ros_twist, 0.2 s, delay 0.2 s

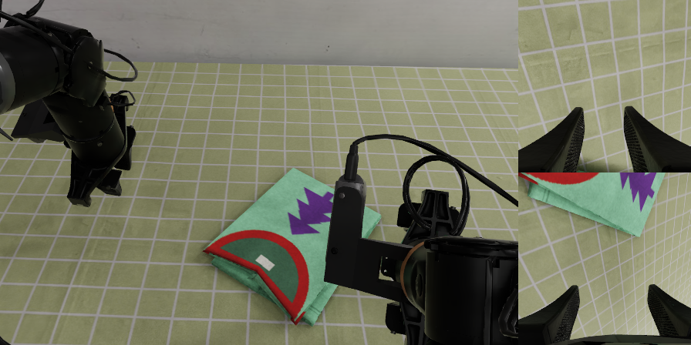R 265 -136 117, 57 -18 -80, 79 -16 60, 69. L 411 213 101, 26 3 -97, 95 -18 25, 32. Camera 21 30 514, 69 -1 -72, -1 -100 1

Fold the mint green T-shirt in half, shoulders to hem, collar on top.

right_twist: {linear: {x: -0.024, y: -0.014, z: 0.013}, angular: {x: 0.18, y: 0.04, z: 0.02}}
right_gripper: {position: 0.070}
left_twist: {linear: {x: 0.000, y: 0.000, z: 0.000}, angular: {x: 0.00, y: 0.00, z: 0.00}}
left_gripper: {position: 0.033}
